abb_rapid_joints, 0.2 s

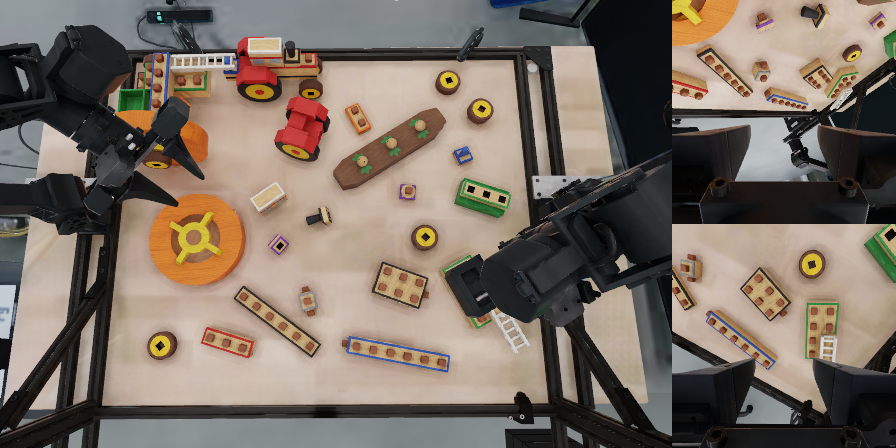R joints 30 81 89 -87 -1 -87, -128 -233 253, -10 15 -98, 45 -88 -18, 51. L joints 24 59 59 -58 39 73, -4 199 252, -40 -63 -66, 58 -74 35, 54. Camera -172 -22 805, 20 0 -98, -1 -100 0
T_ROB_R: MoveAbsJ [30.2,80.9,88.5,-86.6,-0.8,-87.0], vmax, fine, tool0;
T_ROB_R: g_MoveTo 51.0;
T_ROB_L: MoveAbsJ [23.8,58.7,59.2,-58.4,38.6,72.7], vmax, fine, tool0;
T_ROB_L: g_MoveTo 54.4;

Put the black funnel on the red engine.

T_ROB_R: g_MoveTo 51.9;
T_ROB_L: MoveAbsJ [22.1,61.4,59.0,-55.3,35.6,77.6], vmax, fine, tool0;
T_ROB_L: g_MoveTo 55.7;
